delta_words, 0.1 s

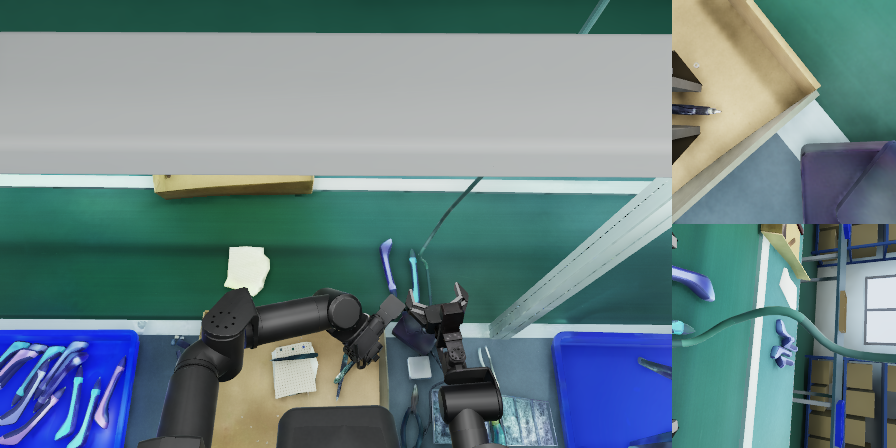R 231 1231 394, -13 27 95, 99 -2 14, 107. L 58 1335 246, 0 100 0, 75 0 -67, 27. Camera 1356, 0 91 41, 100 0 0

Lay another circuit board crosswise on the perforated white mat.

L right 1 down 4 close 27
